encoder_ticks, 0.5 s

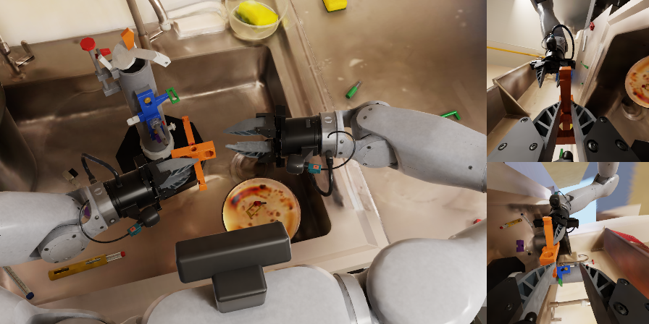R joints -10 -14 -19 -115 -20 -36 -20, 346 -47 343, 21 98 -5, 20 1 98, 37. L joints -27 -40 77 -120 14 -12 53, 336 27 303, 31 -95 -5, -19 -1 -98, 14. Camera -71 19 1115, 43 -9 -90, -21 -98 0
1937,1893,1826,736,1822,1637,1817,37,1741,1588,2929,682,2205,1915,2655,14

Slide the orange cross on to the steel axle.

1948,1902,1831,727,1830,1635,1827,36,1731,1570,2937,683,2233,1935,2633,0
